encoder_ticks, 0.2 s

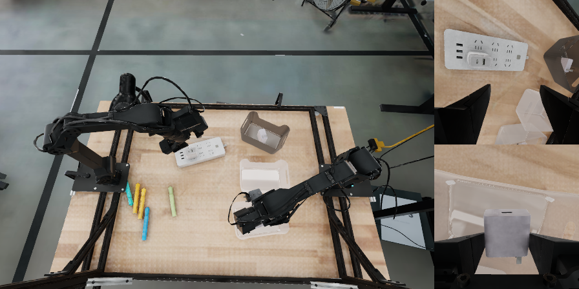R joints 25 110 84 -60 1 97, -156 -120 75, -1 6 -100, -31 95 6, 51. L joints 14 87 78 -56 -7 -102, 97 115 194, 22 -37 -90, 39 -81 43, 56. Camera -262 26 923, 43 0 -90, 2 -100 1
2330,3301,2998,1370,2054,3147,51,2207,3033,2932,1407,1965,888,56

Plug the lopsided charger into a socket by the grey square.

2330,3294,3023,1342,2054,3145,10,2192,3007,2920,1431,1945,867,54
